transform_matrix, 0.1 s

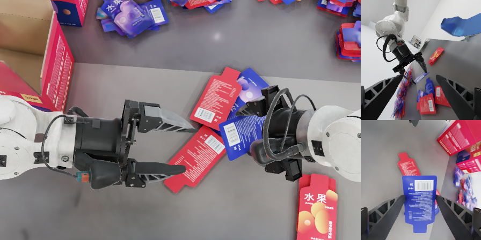R 379 -64 96, 29 51 -81, 78 37 51, 65. L 319 46 160, 8 -96 -28, -52 20 -83, 76. Camera 98 28 787, 39 3 -92, 9 -100 0
right matrix: -0.559 0.778 0.287 0.379 0.777 0.370 0.510 -0.064 0.291 0.508 -0.811 0.096; gripper: 0.065
left matrix: -0.851 -0.519 0.081 0.319 -0.213 0.200 -0.956 0.046 0.480 -0.831 -0.281 0.160; gripper: 0.076

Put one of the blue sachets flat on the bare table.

right matrix: -0.750 0.578 0.323 0.353 0.587 0.354 0.728 -0.075 0.306 0.736 -0.604 0.115; gripper: 0.060
left matrix: -0.970 -0.242 0.018 0.328 -0.044 0.105 -0.994 0.004 0.238 -0.965 -0.112 0.162; gripper: 0.077
